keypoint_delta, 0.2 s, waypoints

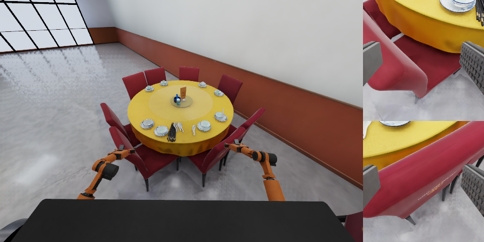R 390 764 553, -1 68 73, 100 0 2, 72. L -385 747 490, 1 68 73, 100 0 -1, 71. Base. Camera 1007, 0 68 73, 100 -1 0

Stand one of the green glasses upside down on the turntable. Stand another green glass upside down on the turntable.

R501500500 L499500500501500500501500501 B520502497
